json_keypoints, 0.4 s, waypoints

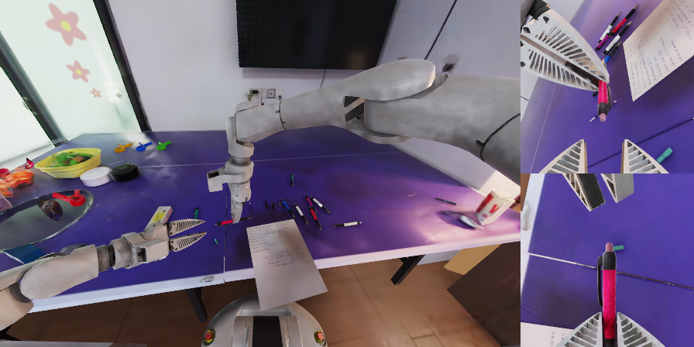R 344 115 114, -4 12 -99, 94 34 0, 9. L 297 229 117, 67 -64 -38, -58 -12 -81, 31. Base. Camera -112 27 610, 84 0 -55, 0 -100 1
{"right": {"points": [348.6, 101.1, 232.8, 329.8, 110.5, 113.8, 357.2, 120.3, 113.8]}, "left": {"points": [216.9, 305.4, 162.9, 282.3, 225.8, 96.2, 311.9, 232.0, 137.5]}, "base": [0.0, 0.0, 0.000]}

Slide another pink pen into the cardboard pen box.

{"right": {"points": [347.0, 109.7, 232.5, 332.5, 120.6, 113.4, 351.3, 127.3, 113.4]}, "left": {"points": [219.4, 297.0, 163.0, 284.3, 217.2, 95.8, 314.8, 223.7, 138.2]}, "base": [-0.1, 0.1, 0.000]}
